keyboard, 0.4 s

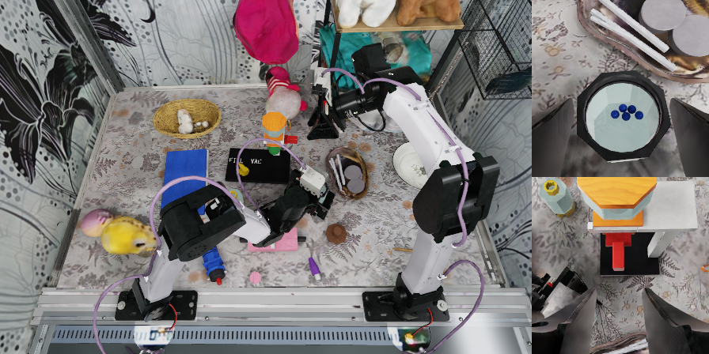R 92 627 502, -85 52 7, 9 1 100, 40. L 127 818 431, 62 23 75, 77 -2 -63, 81. Camera 852, -3 86 50, 100 3 0

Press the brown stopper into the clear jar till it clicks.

R> x1 L> a11 r28 s13
